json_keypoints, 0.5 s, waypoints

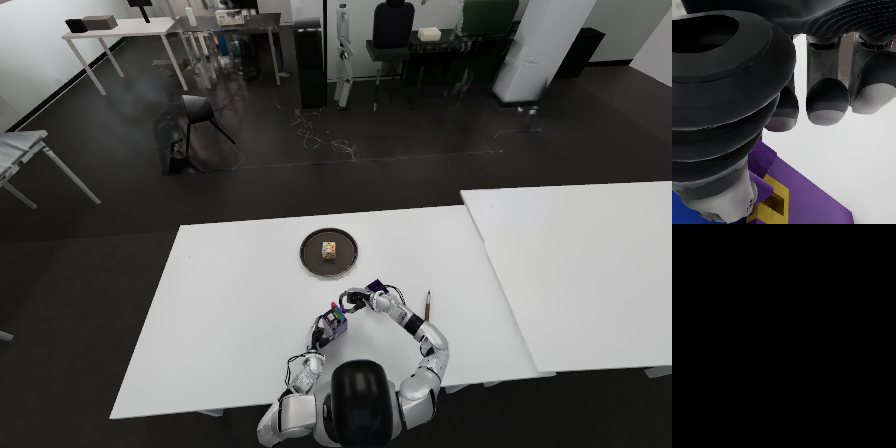R 316 5 122, -43 65 -63, -84 -55 1, 25, tips -6 -82 130, -8 -120 131, 4 -79 86, 19 -84 84, 33 -87 74. L 272 64 60, 48 -78 -39, 85 53 -1, 69, tips -18 59 138, -20 143 132, -1 79 85, 14 83 83, 28 83 77. Camera -73 42 1062, 64 -2 -77, -6 -100 -2
{"right": {"points": [368.2, -72.4, 197.0, 335.2, 17.6, 121.3, 297.7, -7.1, 121.7], "thumb": [-6.5, -81.9, 130.5], "index": [-7.8, -119.6, 130.8], "middle": [3.8, -79.4, 85.9], "ring": [18.6, -83.6, 83.7], "little": [33.3, -87.4, 73.7]}, "left": {"points": [214.0, 157.8, 107.3, 309.6, 87.3, 59.6, 233.7, 40.2, 60.5], "thumb": [-18.3, 58.5, 137.8], "index": [-20.2, 142.6, 131.6], "middle": [-1.0, 79.2, 85.1], "ring": [13.9, 82.6, 83.2], "little": [28.3, 82.8, 76.7]}}

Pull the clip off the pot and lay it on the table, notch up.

{"right": {"points": [373.9, -86.6, 221.9, 330.5, -3.2, 146.7, 313.8, -14.1, 146.8], "thumb": [-6.8, -80.8, 130.9], "index": [-7.8, -119.2, 130.7], "middle": [3.8, -79.4, 86.0], "ring": [18.6, -83.6, 83.9]}, "left": {"points": [212.8, 159.1, 104.5, 290.4, 78.6, 54.8, 250.5, 53.4, 55.8], "thumb": [-18.4, 57.5, 137.8], "index": [-20.1, 142.5, 131.7]}}
